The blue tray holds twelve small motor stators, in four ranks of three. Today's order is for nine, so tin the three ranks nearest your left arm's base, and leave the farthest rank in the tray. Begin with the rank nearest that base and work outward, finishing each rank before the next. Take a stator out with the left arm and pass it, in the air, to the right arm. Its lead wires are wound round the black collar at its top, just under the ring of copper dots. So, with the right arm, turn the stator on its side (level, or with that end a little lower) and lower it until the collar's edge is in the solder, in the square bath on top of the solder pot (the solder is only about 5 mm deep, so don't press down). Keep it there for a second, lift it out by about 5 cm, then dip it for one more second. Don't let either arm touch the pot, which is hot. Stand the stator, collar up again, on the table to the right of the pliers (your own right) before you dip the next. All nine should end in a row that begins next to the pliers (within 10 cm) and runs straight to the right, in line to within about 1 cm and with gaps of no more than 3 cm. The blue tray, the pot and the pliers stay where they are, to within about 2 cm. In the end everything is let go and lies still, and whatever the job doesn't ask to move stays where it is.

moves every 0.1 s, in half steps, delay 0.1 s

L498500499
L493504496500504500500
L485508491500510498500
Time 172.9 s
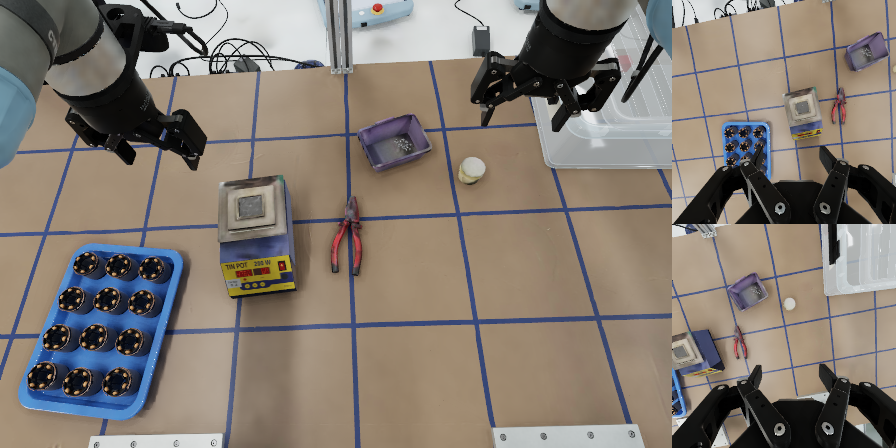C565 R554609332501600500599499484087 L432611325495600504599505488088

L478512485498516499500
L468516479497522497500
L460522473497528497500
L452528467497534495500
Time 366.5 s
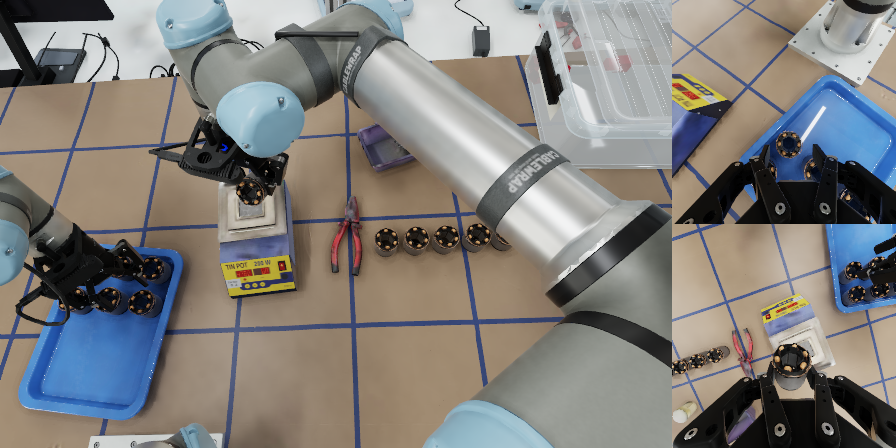C565 R455646334498600493404500529049 L388677295523593471422500438070

R500496500
hold
R507502504498502500490
R533512516495508503490
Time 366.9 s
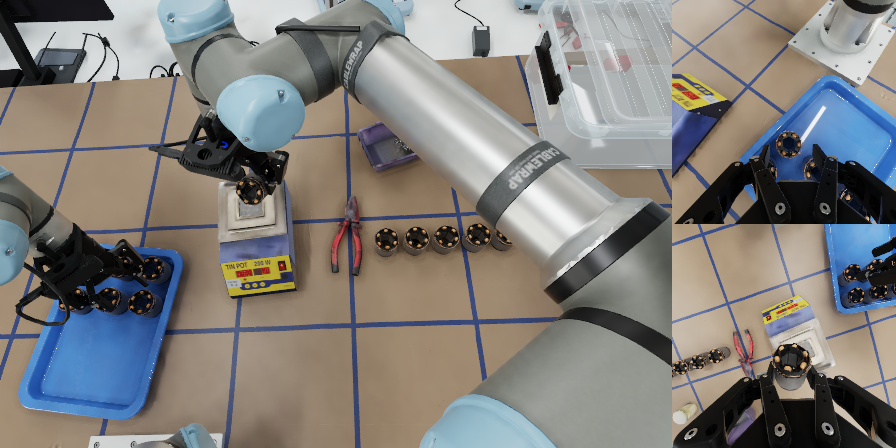C565 R455645334498600491404501529049 L388677295523593471422500438070

R572528533489516505490
R624548551482528509490
R675562565477540514490
R724576572469552518490
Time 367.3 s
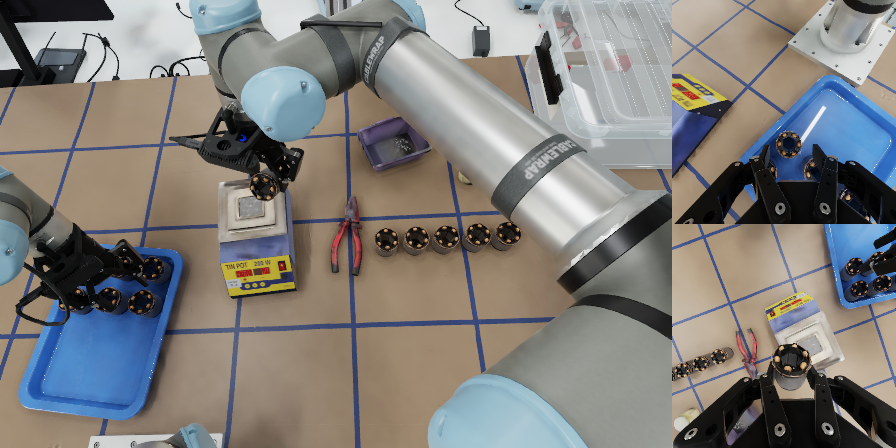C565 R463648338495599487406500535049 L388677295523593471422500438070

R685562557475542517490
R715568551472552519490
R741572540469560526490
R697558529475550523490
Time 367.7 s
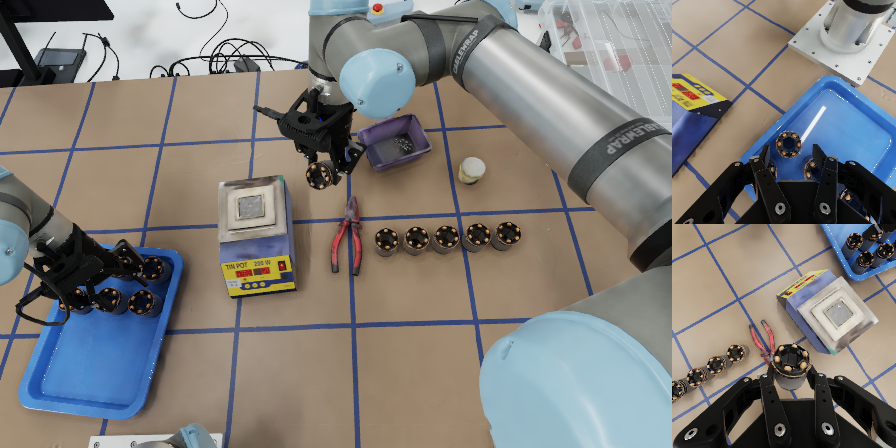C565 R490658346483596476416499555049 L388677295523593471422500438070

R729564517472560530490
R750566501471570534490
R703552496476558529490
R726554480476570535490
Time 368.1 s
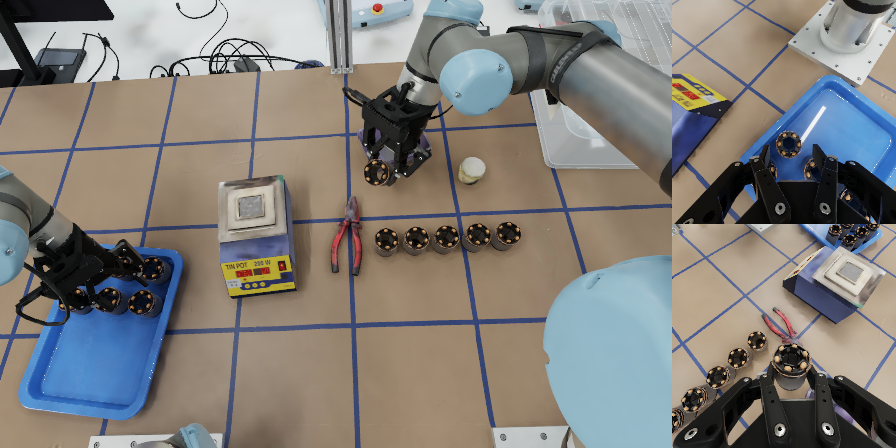C565 R519666349465589471434498575049 L388677295523593471422500438070

R734552464477578541490
R753552447477590549490
R698540452483574539490
R696536443486580543490
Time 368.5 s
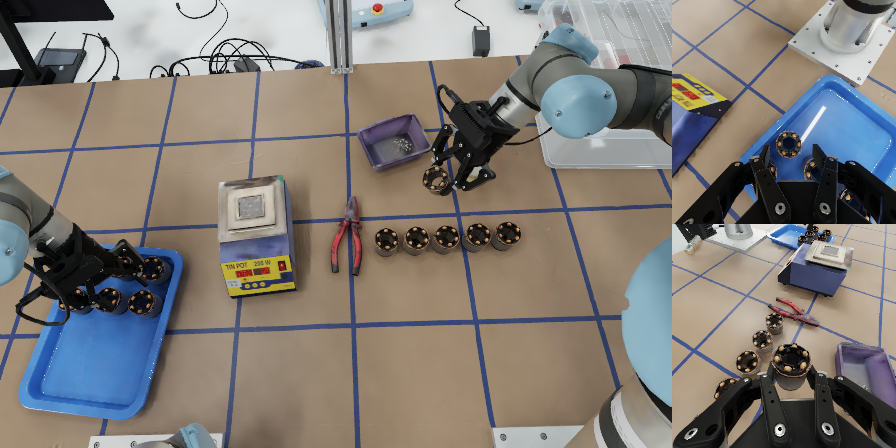C565 R547672345442578478462497592049 L388677295523593471422500438070

R686530435490584544490
R686526427493590547490
R678520420498594548490
R661514420499592546490
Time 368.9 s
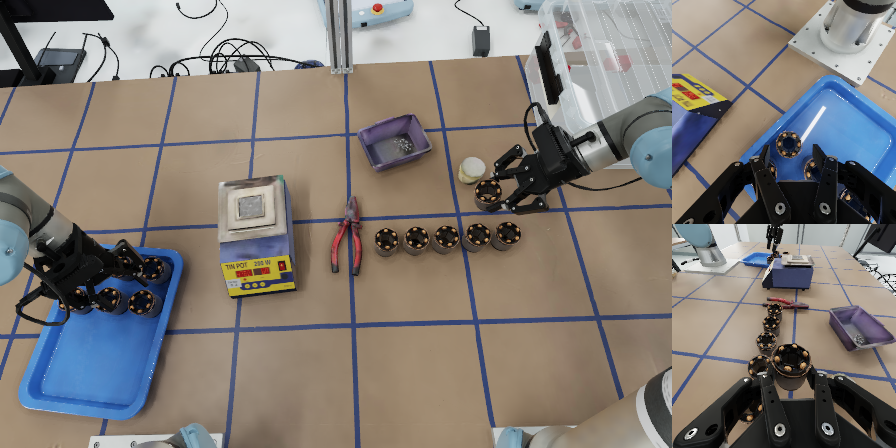C565 R567675339426567495491498600049 L388677295523593471422500438070

R638508426502584541490
R614504436504574534490
R588502449505560528490
R563502462505544519490
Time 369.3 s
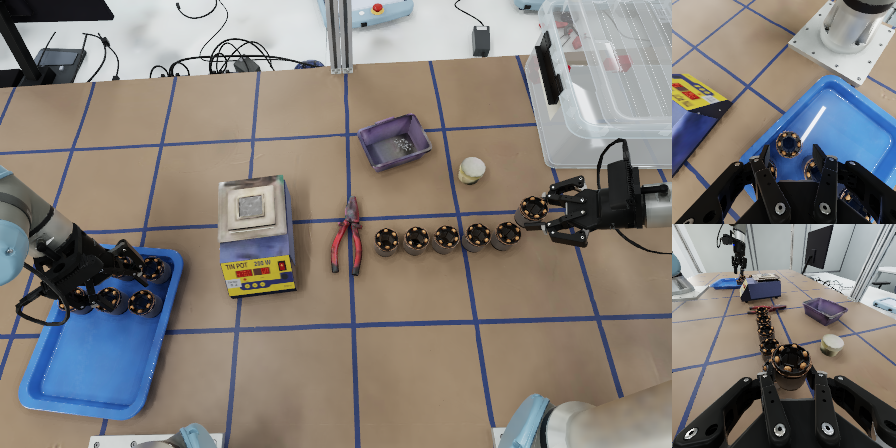C565 R586676329418552526530499595049 L388677295523593471422500438070

R537500474503528512490
R521500484501516506490
R508500492500508502490
R503500495
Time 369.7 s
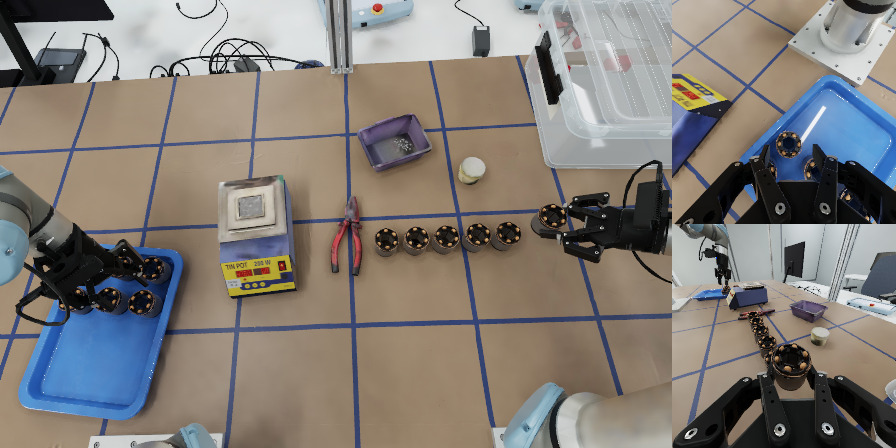C565 R591676327420547536541500591049 L388677295523593471422500438070

R499502496
R497502497
R497502497
hold
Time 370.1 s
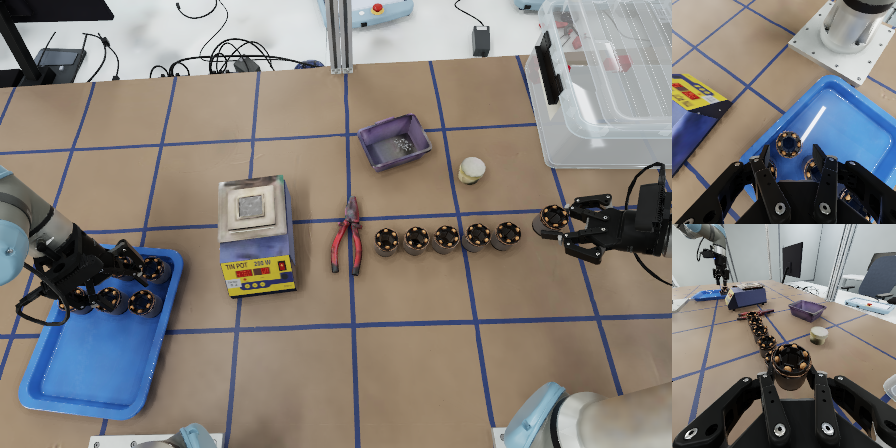C565 R591676326420547537542500591049 L388677295523593471422500438070

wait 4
R500506500
R500512500
R500522502 L502508500
R500532500 L503516497
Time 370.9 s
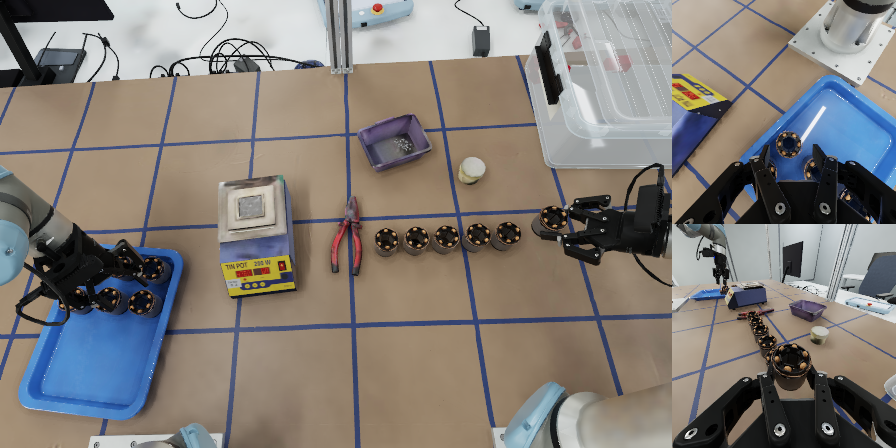C565 R591677326420547537542500591049 L388677295523593471422500438070

R500538500 L505524497
R500542500 L505528495
R500542500 L505530495
R500544500 L505532497
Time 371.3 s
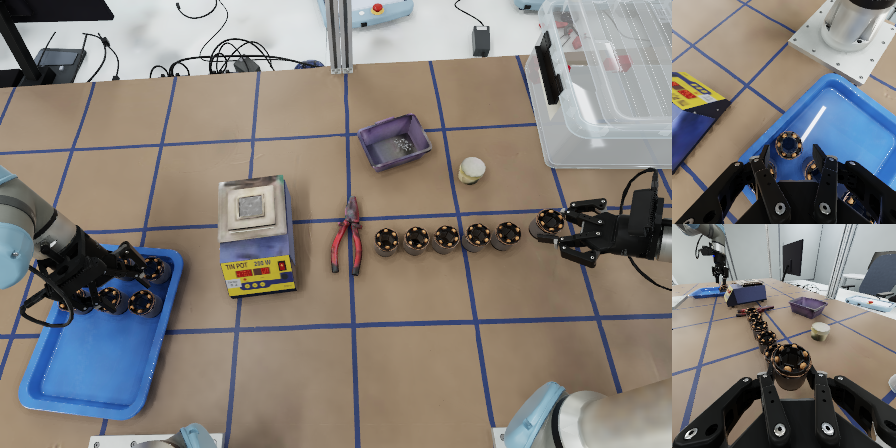C565 R591681326420547537542500591049 L388680295523593471422500438070

R500544500 L507532496
R500544500 L507534496
R500546500 L507532496
R500546500 L507530496
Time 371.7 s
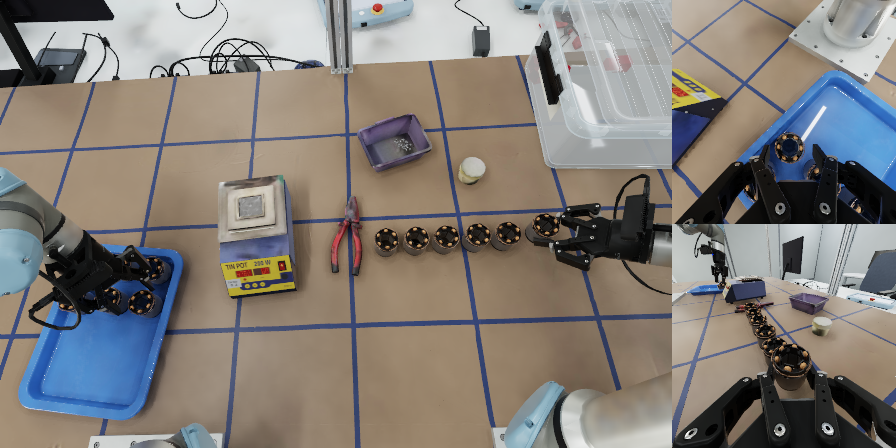C565 R591686326420547537542500591049 L388683294523593471422500438070

R500542500 L505526497
R500538500 L505522497
R500530500 L503516497
R498524500 L503512497
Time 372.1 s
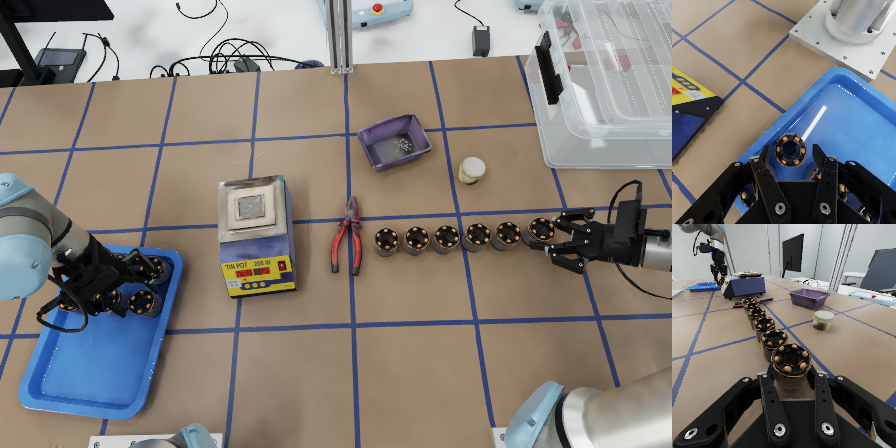C565 R591691326420547537542500591049 L389687294523593471422500438070

R498516500 L501508498500500498460
R498512500 L502504500500500498460
R498508500 L502502500500500500460
R498506500
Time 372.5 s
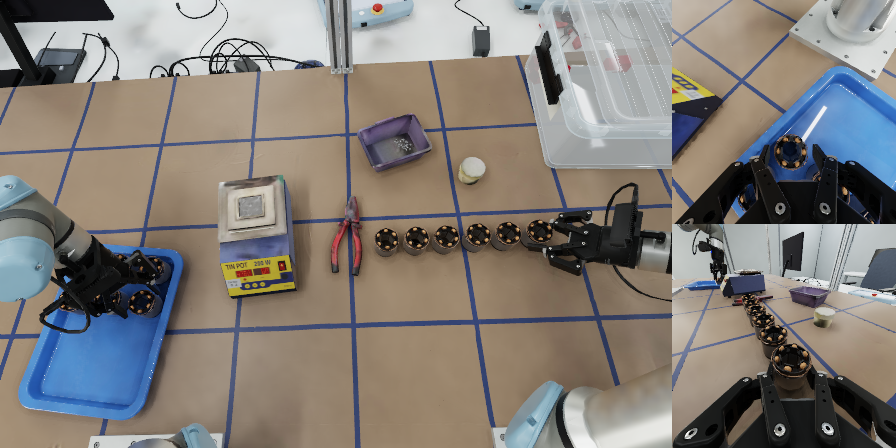C565 R591693326420547537542500591049 L389688293523593471422500438055

R500504500500500502523 L502502500500500500460
R500502500500500502523 L502500500500500500460
R500500500500500502523 L500496500500500500460
R500500500500500500523 L500490500500500500460
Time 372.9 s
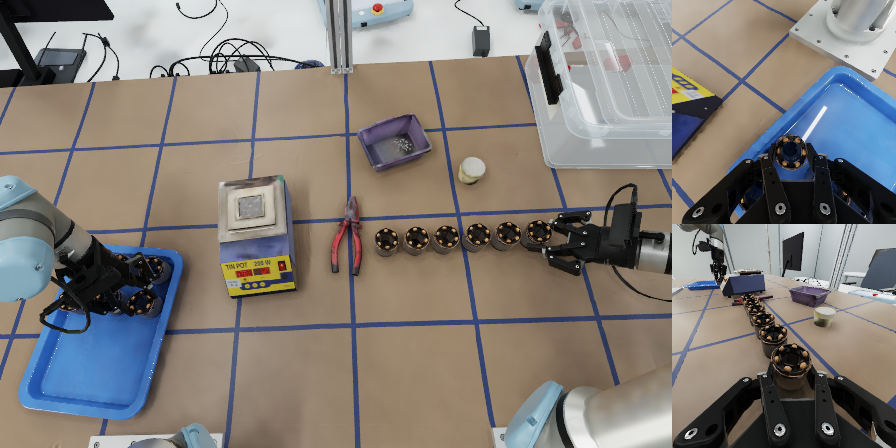C565 R591694326420547537542500591050 L389688293523593471422500438051

R502496500500500500522 L500482500
R502490500500500500506 L500472500
R504480499 L499466502
R506470499 L500462502
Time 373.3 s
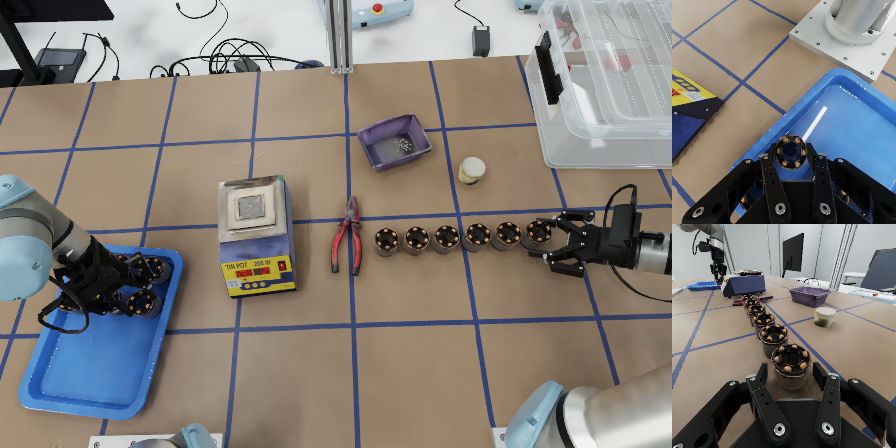C565 R591693326420547537542500591072 L389686293524593471422500438051

R508462498 L500460502
R510458498 L500458502
R510456498 L499458502
R510454498 L499458502
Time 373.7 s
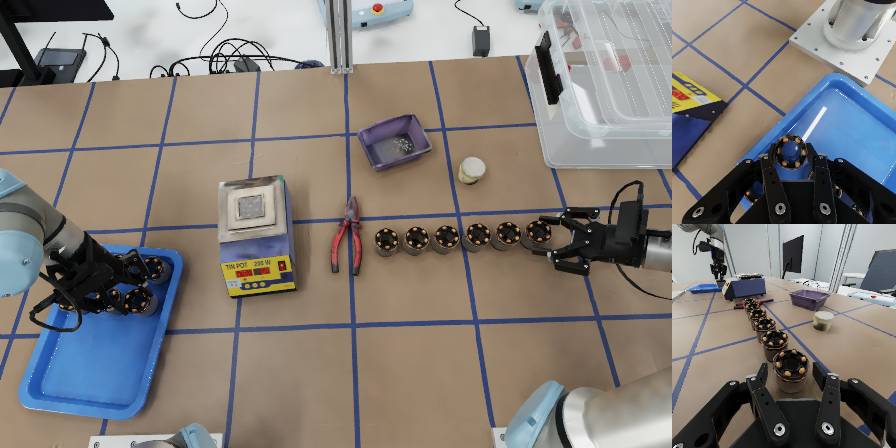C565 R591690326420547537542500591072 L389682293524593471422500438051

R510454498 L499458502
R509454496 L499458502
R509454496 L500458502
R509454496 L500458502
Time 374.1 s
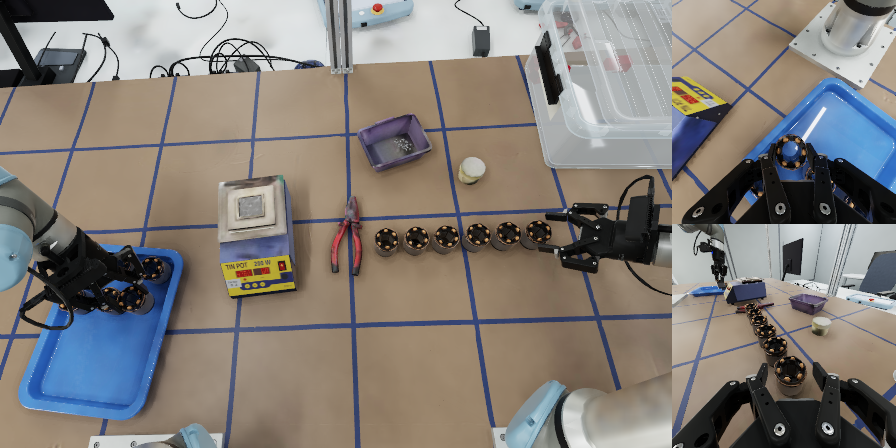C565 R592684326420547537542500591072 L389678293524593471422500438051

R510458498 L500460502
R510464498 L500460502
R508474498 L500470502
R506482499 L500478500
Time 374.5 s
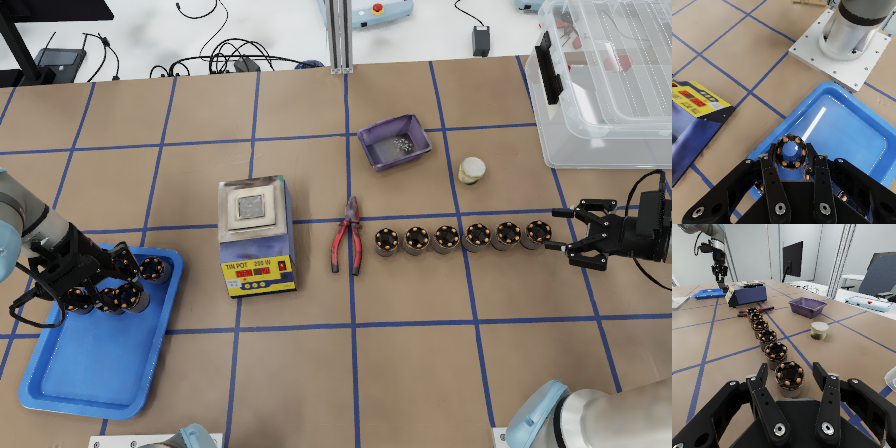C565 R593679325420547537542500591072 L389673293524593471422500438051

R504490499 L500486500
R502494500 L498492500
R502496500 L499494502
L499496502
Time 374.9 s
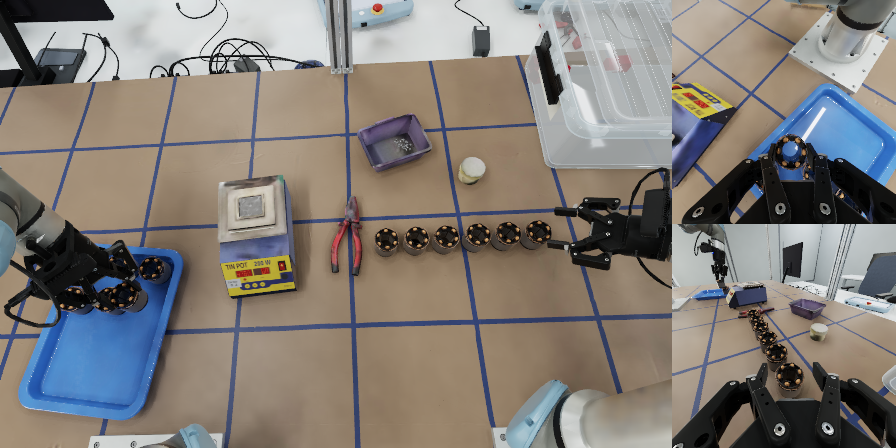C565 R593678325420547537542500591072 L389671293524593471422500438051

L499496502
hold
hold
hold
hold
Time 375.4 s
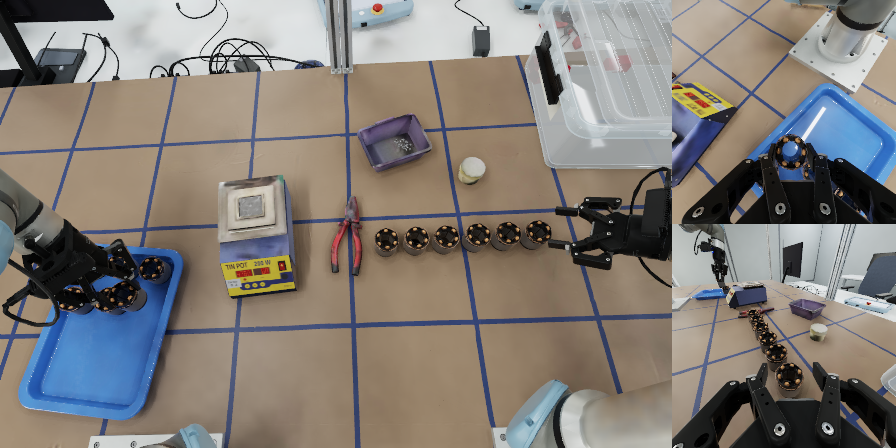C565 R594678325420547537542500591072 L389671293523593471422500438051

hold
L510496498500496498490
L534484496498484492490
L568464493498464484490
L609440489498444474490
L646412488495422462490
L673388490488406453490
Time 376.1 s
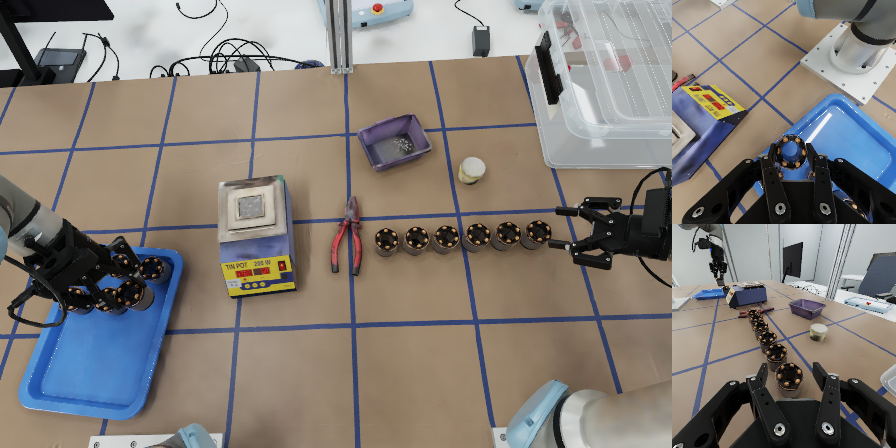C565 R594678325420547537542500591072 L396667293532591474430504428051

L688368494482396447490
L690354500477392442490
L679350505473394441490
L657356508471404441490
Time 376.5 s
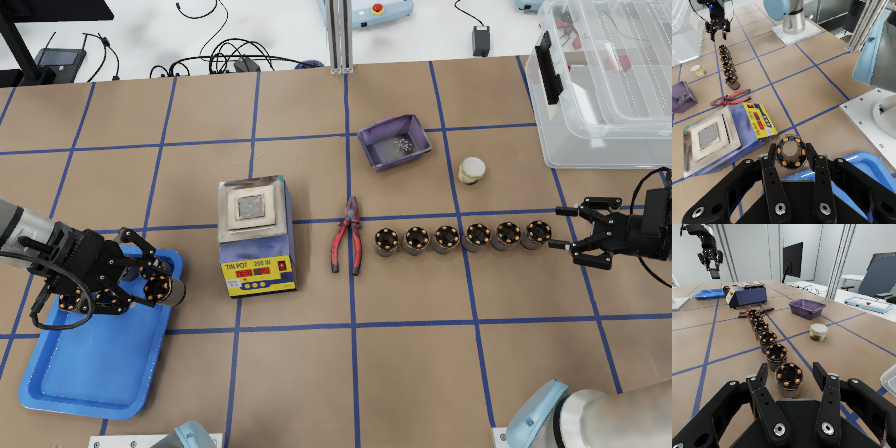C565 R594678325420547537542500591072 L421650292561579491472510404051

L629374511474418447490
L593402510479438458490
L560436508485460473490
L534462504492476484490
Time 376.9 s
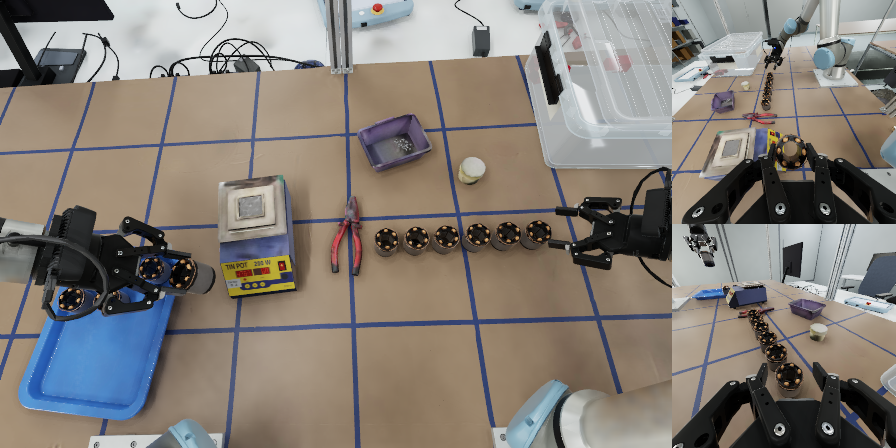C565 R594678325420547537542500591072 L434637293575565504503503400051

L517482502496488491490
L508492500497494497490
L504498501
hold
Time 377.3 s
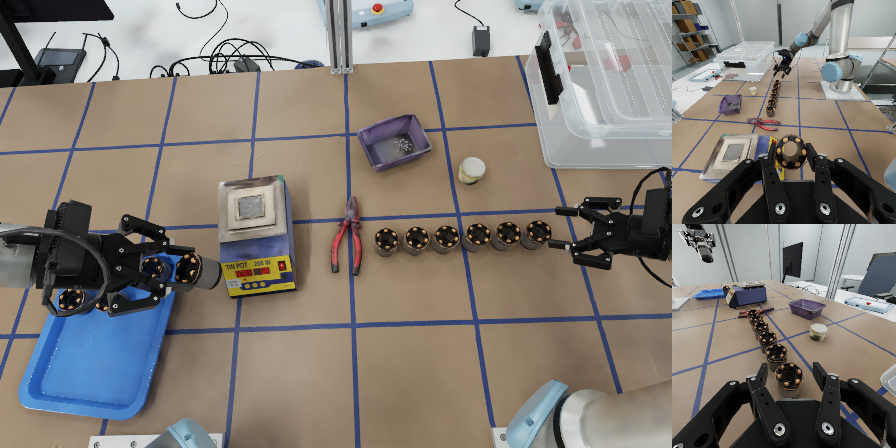C565 R594678325420547537542500591072 L437633293578562508510500401051

hold
R496500501
R483498506495496497500
R460496514493490496500
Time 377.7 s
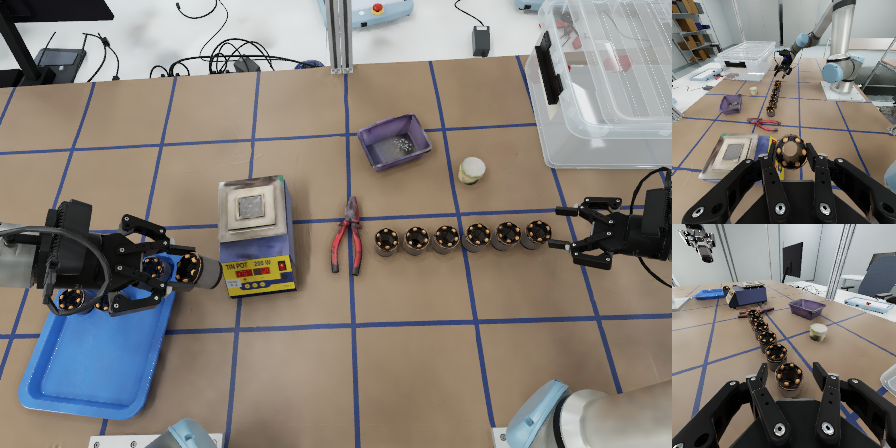C565 R594678325420547537542500591072 L437633293578562508511500401051

R433492521487482491500
R404486530484474487500
R375480536481468482500
R345472539478464477500
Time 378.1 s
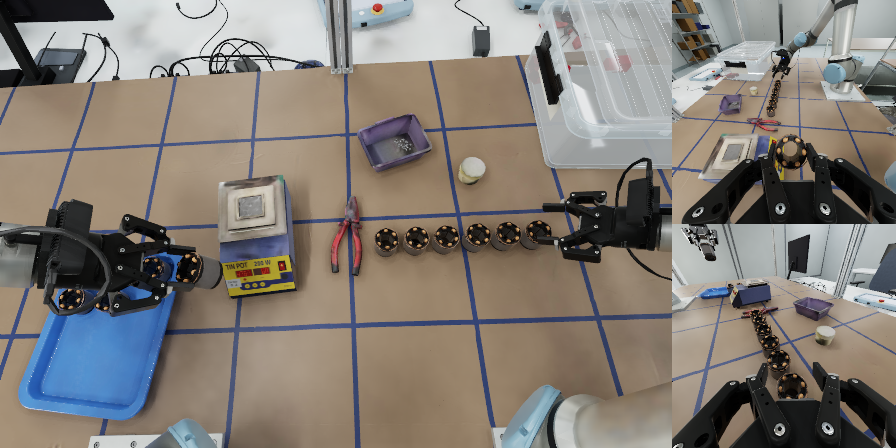C565 R585677328419551528534504594072 L437633294578562508511500401051

R314464540477460473500
R287456537478458468500
R258446532481458464500
R307456522486468470500
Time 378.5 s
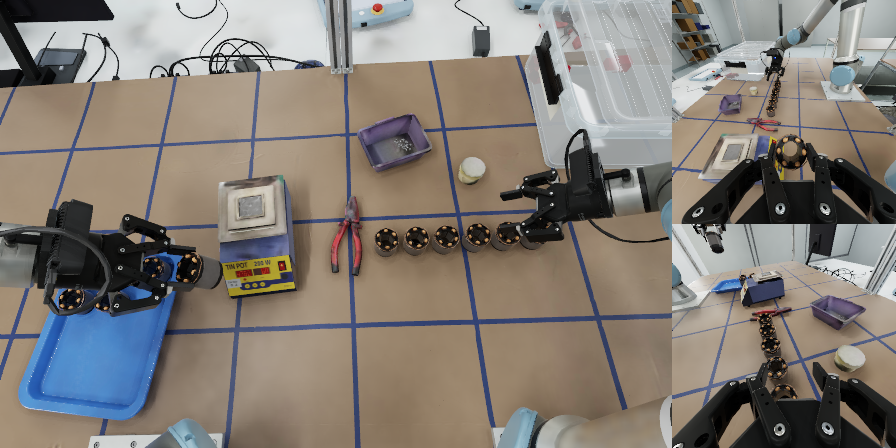C565 R562673332422562508519511598072 L437633294578562508511500401051

R289446512490470469500
R269436500494470468500
R234420484498470466500
R283432482499476473500
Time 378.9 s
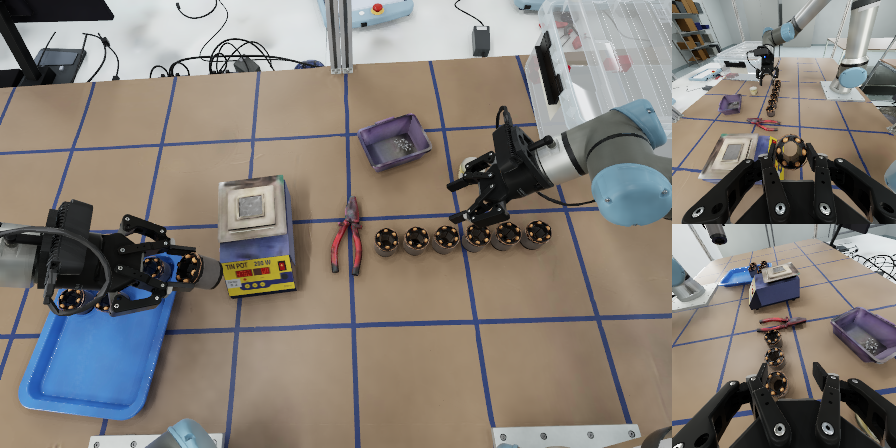C565 R536667334431572495507513599072 L437633293578562508511500401051

R262422465503478472500
R249412445506480476500
R298426452506484482500
R276414430510486481500
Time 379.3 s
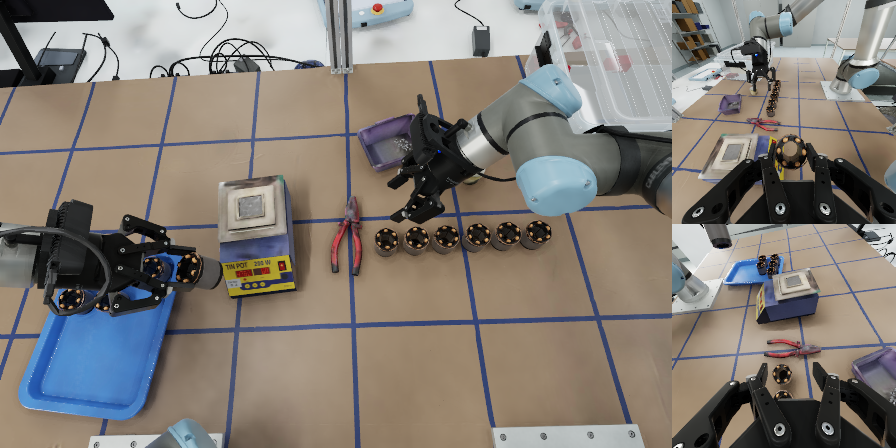C565 R507657329440580490499512599072 L437633293578562508511500401051

R265404411513486484500
R312420424511490487500
R299410404512490491500
R299404388513490493500
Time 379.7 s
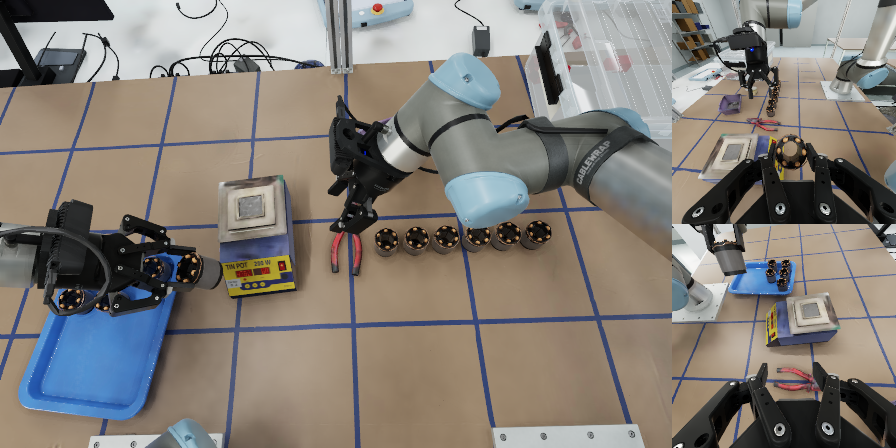C565 R482648320446584490495508600072 L437633293578562508511500401051

R292396371513490495500
R339416394510492498500
R351418391510494500500
R371424398509496502500
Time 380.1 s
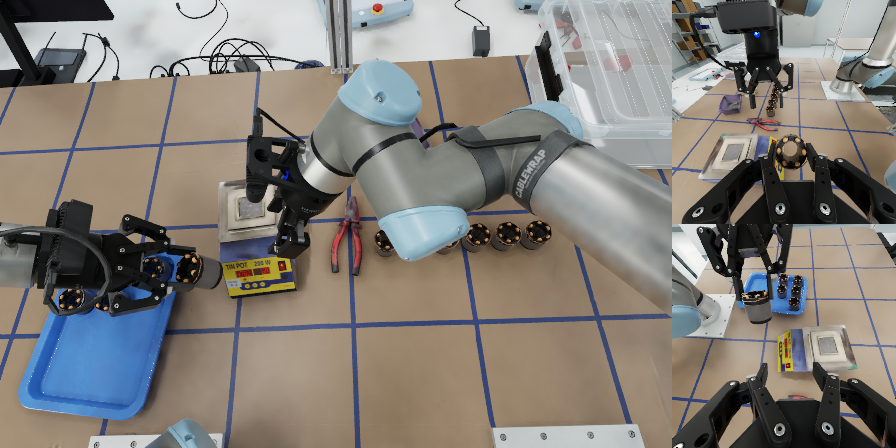C565 R460637307448585492491504600072 L437633293578562508511500401051

R387432405509496502500
R413444423507498502500
R441460447
R465474468
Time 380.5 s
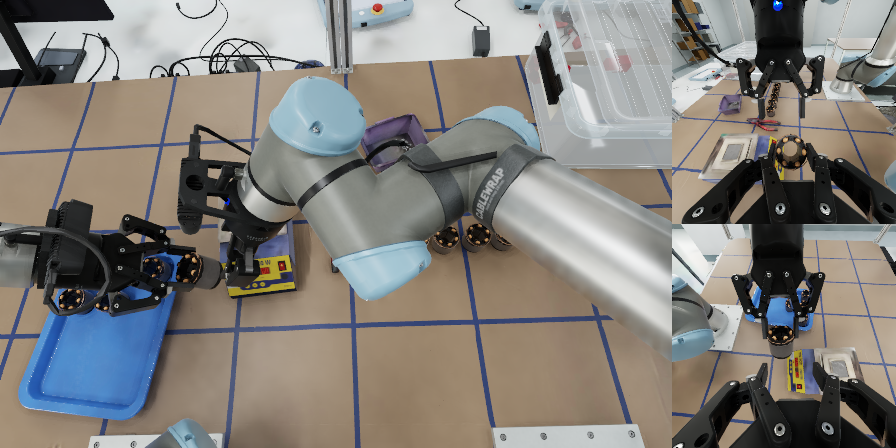C565 R447630296448585494490501599072 L437633293578562508511500401051

R482484484
R492490492
R498494499
hold
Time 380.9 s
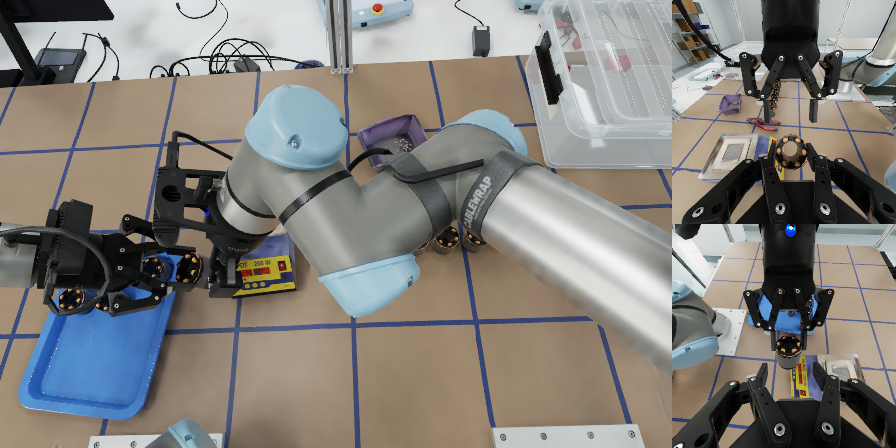C565 R445628294447585494490500599072 L437633293578562508511500401051

R503500503
R503502503
R503502503
R503502503
R503502503
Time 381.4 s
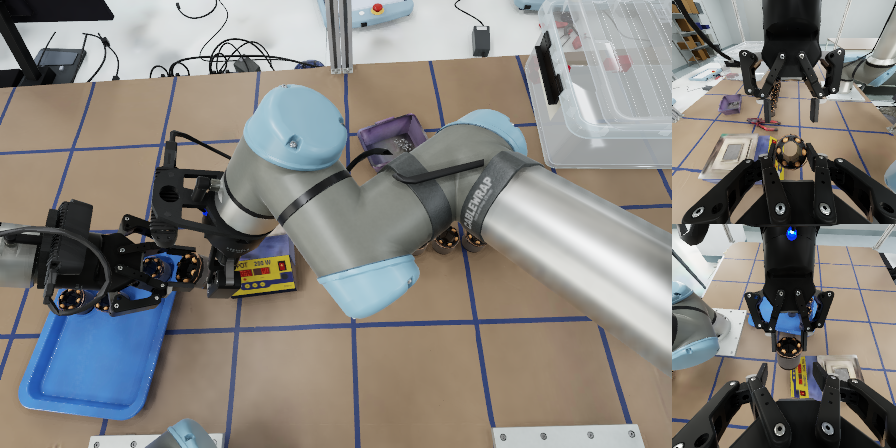C565 R445628294447585494490500599072 L437633293578562508511500401051

hold
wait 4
R493512498
R487520497
R481530497
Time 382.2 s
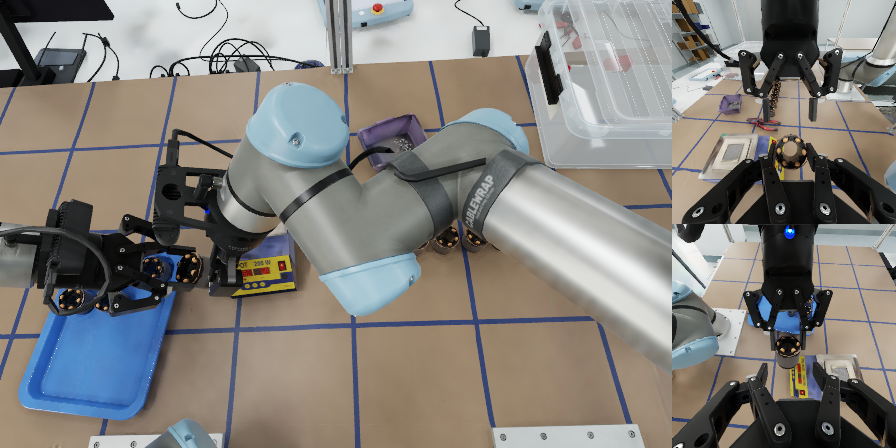C565 R445628294447585494490500599072 L437633293578562508511500401051

R476538496
R474540496
R474542496
R474542496
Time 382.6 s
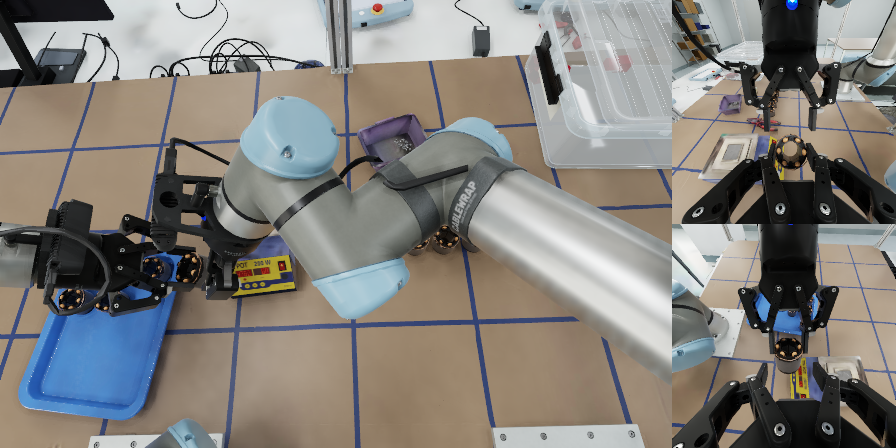C565 R442632294447585494490500599072 L437633293578562508511500401051

R474542496
R478536495
R481532497
R483528496
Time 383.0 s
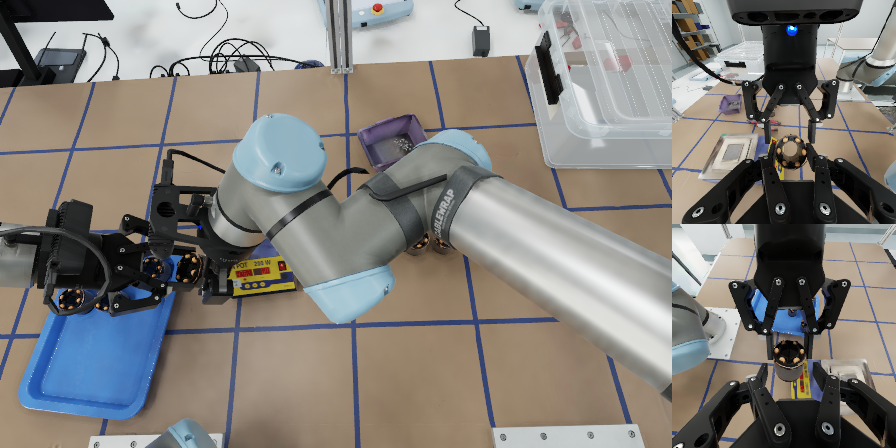C565 R439637294447585494490500599072 L437633293578562508511500401051

R485522498
R487518497
R491514498
R493510498
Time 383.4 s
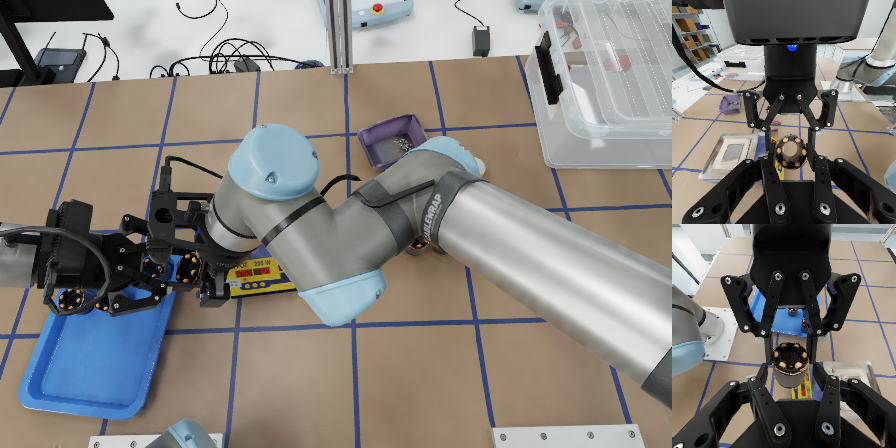C565 R438639293447585494490500599072 L437633293578562508511500401051

R496508499500500500460
R498506499500500500460
R498504499500500500460
hold
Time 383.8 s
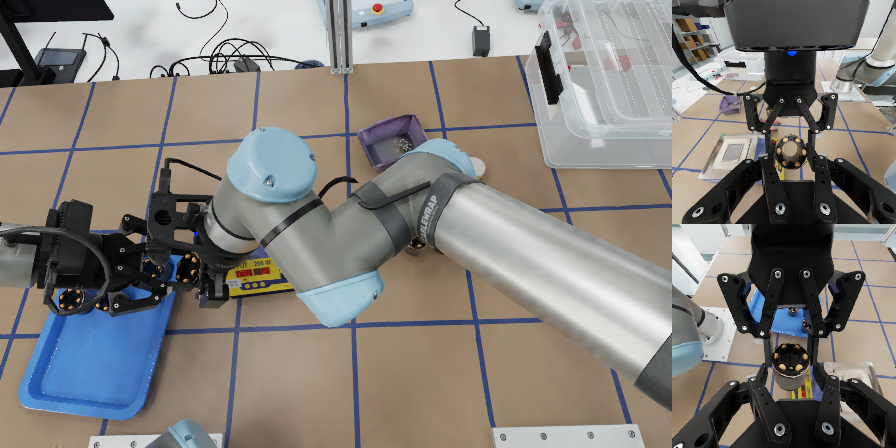C565 R437640293447585494490500599061 L437633293578562508511500401051

R500502498500500500460
R500502500500500500460
R500502500500500500460 L500500500500500498519
R500502500500500500460 L500498500500500498519
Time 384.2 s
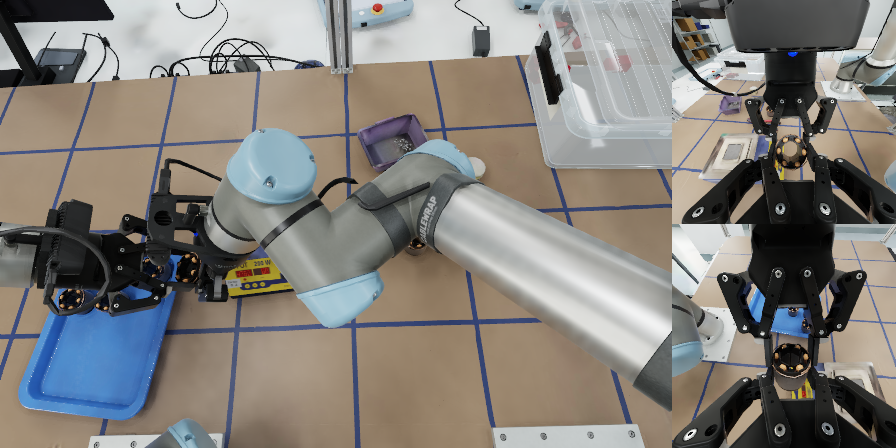C565 R437640293447585494490500599051 L437633294578562508511500401051

R504494499 L494492500500500498519
R508488500 L489486499500500500519
R515478502 L481478499500500500515
R519468503 L474474496
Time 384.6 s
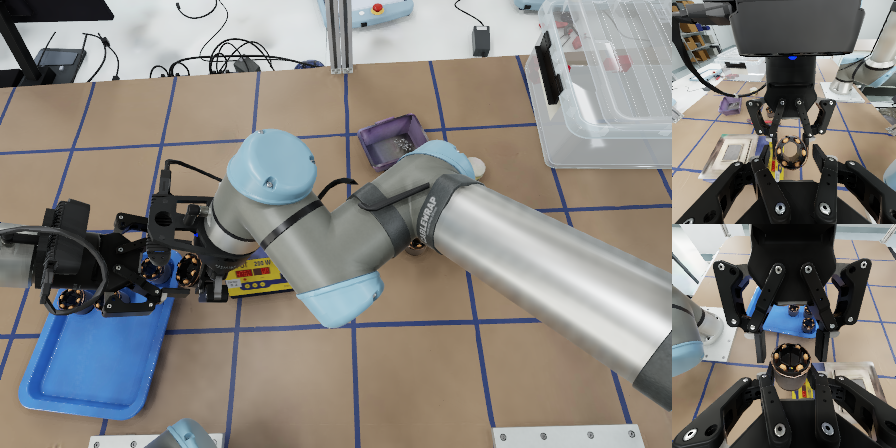C565 R437641293447585494490501599051 L437632293579561508511500401070

R524460504 L470468497
R524456504 L468466496
R517462504 L474474496
R513472503 L483482498
